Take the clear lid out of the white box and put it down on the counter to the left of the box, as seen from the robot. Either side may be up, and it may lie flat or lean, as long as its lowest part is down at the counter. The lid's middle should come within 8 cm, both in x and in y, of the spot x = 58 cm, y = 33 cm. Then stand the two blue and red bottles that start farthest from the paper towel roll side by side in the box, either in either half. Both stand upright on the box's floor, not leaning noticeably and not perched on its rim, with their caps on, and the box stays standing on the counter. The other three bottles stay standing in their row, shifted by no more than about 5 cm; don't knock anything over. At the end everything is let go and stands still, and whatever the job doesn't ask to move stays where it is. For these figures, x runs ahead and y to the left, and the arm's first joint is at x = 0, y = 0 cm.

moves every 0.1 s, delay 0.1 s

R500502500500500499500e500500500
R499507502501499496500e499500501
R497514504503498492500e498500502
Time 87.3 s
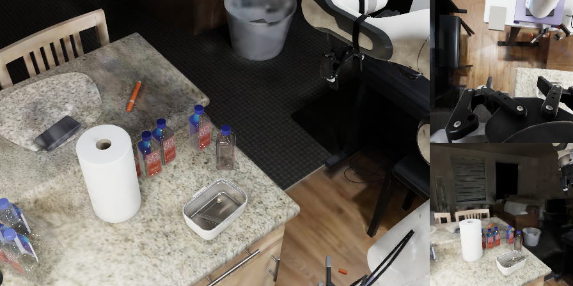C548 R583725501521597486427506432088e610658400

R495523506506497487500e496500504
R491532509510495482500e495500504
R487539510513492479500e494500504
R481543510517488477500e493500504
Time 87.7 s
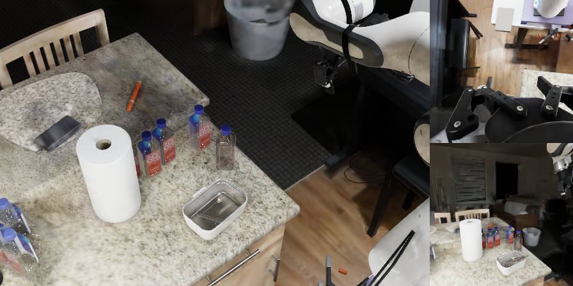C548 R581730503532594491430517430088e609658401

R474545510520484476500e492500503
R465545509523480477500e491501503
R455546505525475480500e490501502
R445547500525471483500e489501501
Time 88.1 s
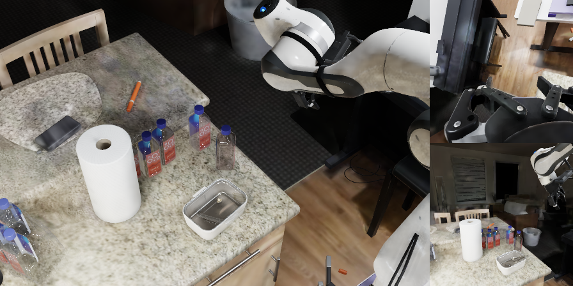C548 R572743507554583515450546427088e605659404

R436548492525466486500e488501499
R428550481524462490500e488501498
R423552468521458494500e489501497
R422555454517456497500e489501495
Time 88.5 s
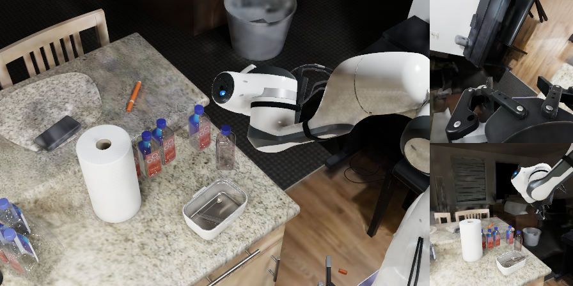C548 R551757506554565553485570430088e599659405

R425557441513455499500e490501494
R433558429508456500500e491501493
R444558422504457501500e492501493
R456556418500460501500e494501493
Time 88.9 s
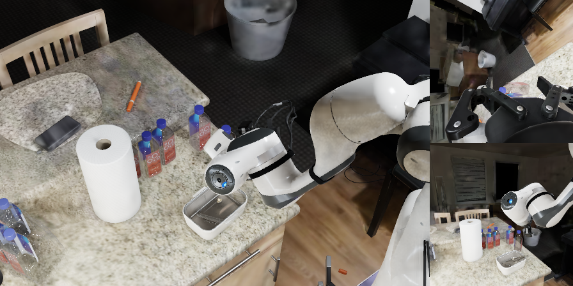C548 R526775489524555580517579441088e594660403

R469552419498464501500e495500493
R480546425496469500500e497500493
R489539434495474500500e498500494
R496530448496479500500e500500495
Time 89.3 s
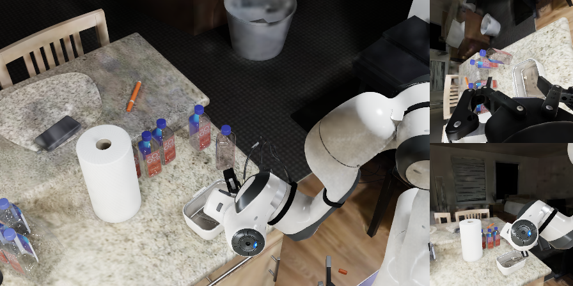C548 R515791465493557582538578450088e590660401

R500519465497486500500e503499497
R502510480498492501500e504499499
R502503490498496501500
R502501496499497501500
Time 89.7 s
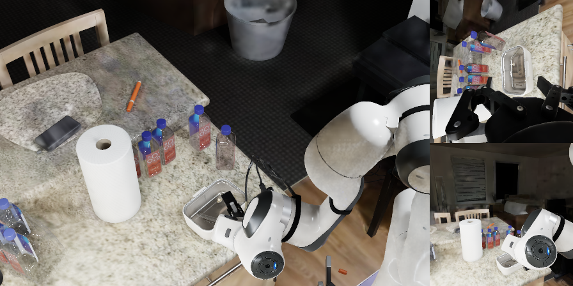C548 R514797454483559579545576453088e589661400

R502500499
R503500499
R503500498
R503499498
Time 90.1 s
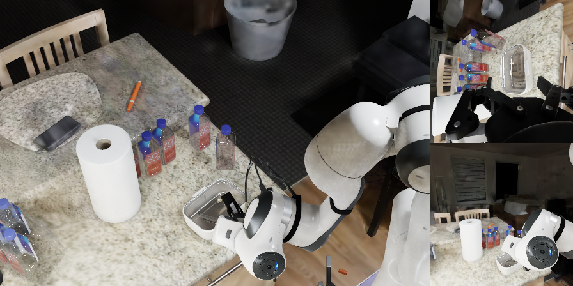C548 R513797454482559579546576454088e589661400

R502498499
R501497499
R501496500
R500497500
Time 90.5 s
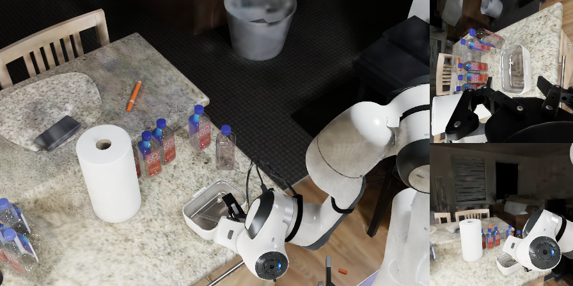C548 R514798454481559578546576454088e590661400

R500498500
hold
hold
hold
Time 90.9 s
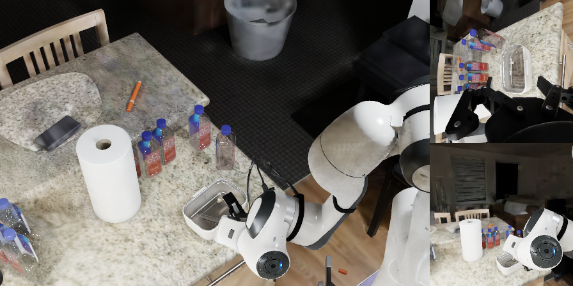C548 R514797454480559578545576454088e591660400

hold
R504510504501500501460
R508520508502500502460
R513532515503501503464
R515542521504501503474
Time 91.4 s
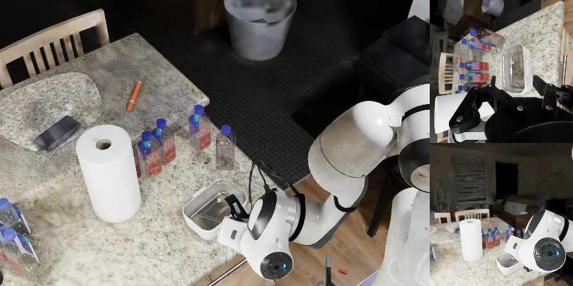C548 R515799454478558578545577455069e589661401

R510542528504502502483
R505539532504502501493
R499531532503502501500
R494524530503502501500
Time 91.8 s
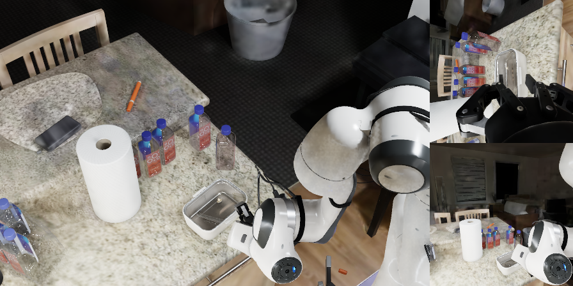C548 R520809460477556579543579456048e580664403

R493517523502502500500
R494511515
R494508510
R495506507
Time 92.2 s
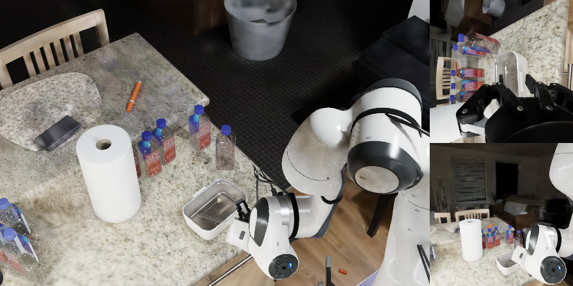C548 R519813465477556580542580457048e573667405

R496505506
R497505506
R497504505
R498504504
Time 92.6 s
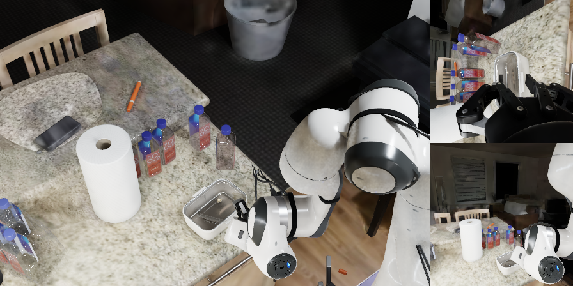C548 R519813466478555580542580457048e572667405

R498502501
hold
hold
R500498499
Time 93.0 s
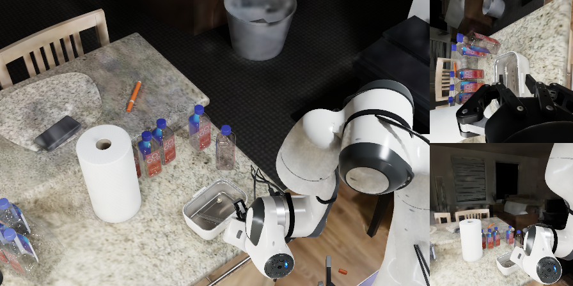C548 R518815466478555581542580457048e570668405

R501498500
R502498500
R502498500
R501499499
R501499499
R501499499
R501499499
R501499500500500500460
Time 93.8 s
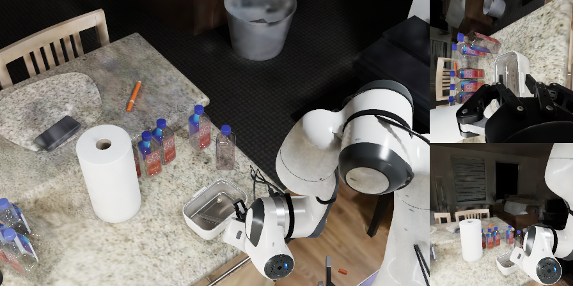C548 R518814466478555581542580457048e570668405

R501499500500500500460
R501499500500500500460
R501499500500500500465
R501499500500500500475
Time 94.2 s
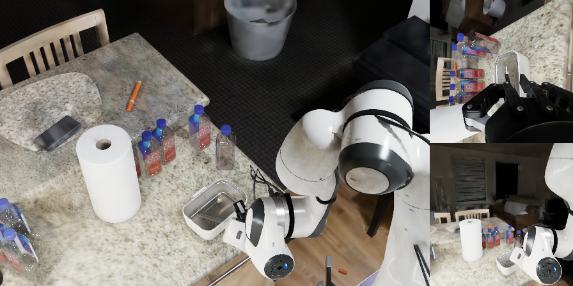C548 R518814466478555581542580457021e570668405

R501499500500500500484
R501499499500500500489
R501499499500500500489
R501499499500500500489
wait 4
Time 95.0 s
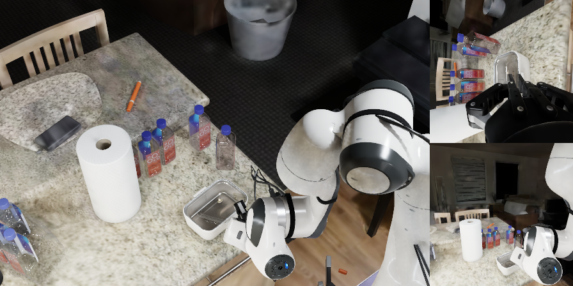C548 R518814466478555581542580457011e571668405

R499489500
R499479501
R498459501
R499442502
R493436500
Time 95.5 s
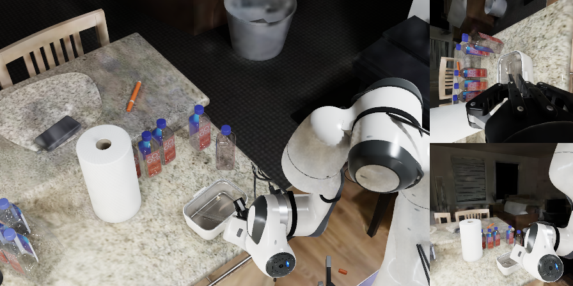C548 R517809466477554581542581458011e576666405

R488437496
R472455486
R459473478
R440492468497499499490
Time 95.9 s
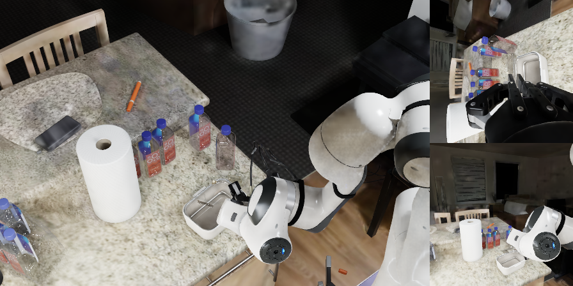C548 R513792466478552582540582459011e590661402

R424506463498498498490
R414514462499498498490
R409520464500499497490
R409526466500500497490
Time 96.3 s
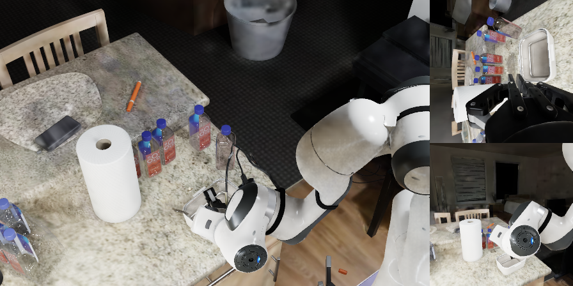C548 R495788456475554581540582458011e585662400

R410530467500501496490
R422538472500501496490
R433545477500501496490
R454555486500501497490
